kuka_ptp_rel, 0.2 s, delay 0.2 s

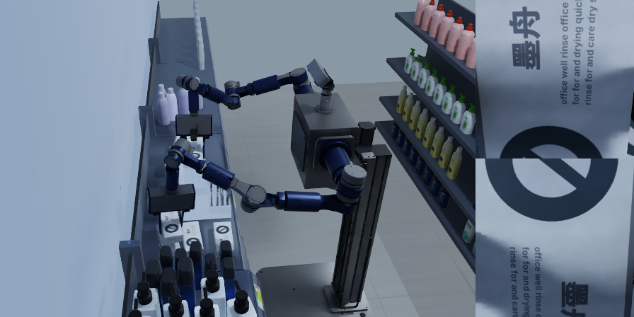R joints -19 81 60 -66 53 117 -49, 500 -159 80, 2 25 -97, 100 -10 0, 66. L joints -8 90 -37 -27 -66 103 57, 600 278 83, 10 -16 -98, -98 -16 -8, 67. Camera 490 1562 1227, -8 -82 -56, -99 10 0

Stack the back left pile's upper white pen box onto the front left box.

R: PTP_REL {A1 -3.40, A2 -1.61, A3 0.37, A4 -9.51, A5 3.38, A6 3.07, A7 4.04}
R: GRIP(52.0)
L: PTP_REL {A1 4.89, A2 -4.95, A3 -3.98, A4 -17.37, A5 -1.96, A6 6.89, A7 -7.27}
L: GRIP(51.4)
